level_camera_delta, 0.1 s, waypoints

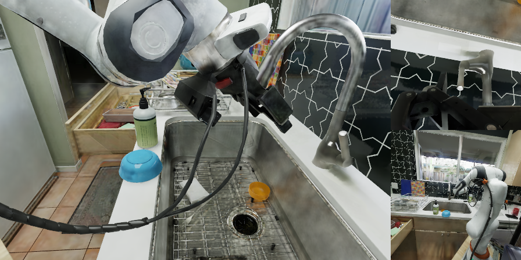R 155 177 381, 66 74 15, -31 9 95, 89. Camera 369, 1 46 89, 100 -2 0

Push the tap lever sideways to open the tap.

R566494494508509490500
